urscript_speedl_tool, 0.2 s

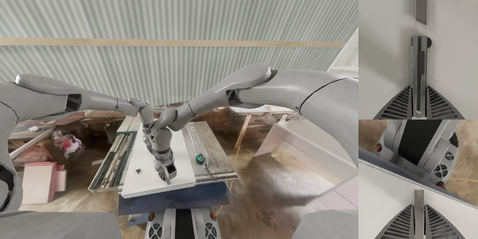R -74 594 307, 0 100 1, -86 0 -51, 18. L -181 598 492, 1 100 0, -85 1 -52, 23. Base. Camera 674, 0 55 84, 100 0 0

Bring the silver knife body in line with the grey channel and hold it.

speedl(in_tool([-0.022, -0.007, 0.004, 0.00, 0.00, -0.05]), a=5) # right
rq_move(230) # right
speedl(in_tool([0.000, 0.000, 0.000, 0.00, 0.00, 0.00]), a=5) # left
rq_move(221) # left
set_base([0.000, 0.000, 0.00])
